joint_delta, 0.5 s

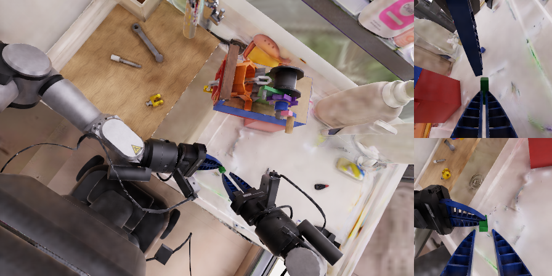R joints 13 -69 -7 -113 -113 61 -119, 294 -243 73, 27 71 -65, 53 -67 -52, 26. L joints -56 29 -85 -109 -15 37 68, 310 -198 47, 40 -83 -39, -72 -3 -69, 4. Camera 249 -71 743, 15 -8 -98, 56 -81 15

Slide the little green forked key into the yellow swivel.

R471503536502520492521501 L500500500500500500500496
